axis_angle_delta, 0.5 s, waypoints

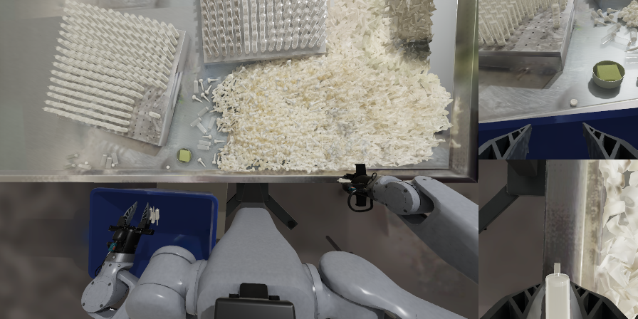R 173 -350 50, -1 12 -99, 100 3 0, 16. L 97 406 137, 82 -4 -57, -11 -99 -9, 40. Camera 293 1 713, -5 8 -100, -1 -100 -7

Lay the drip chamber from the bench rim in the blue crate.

right position: 0.2 0.2 3.3; rotation: 0.97 0.01 0.24 0.1; gripper: 0.0
left position: 0.0 0.0 0.0; gripper: 4.0
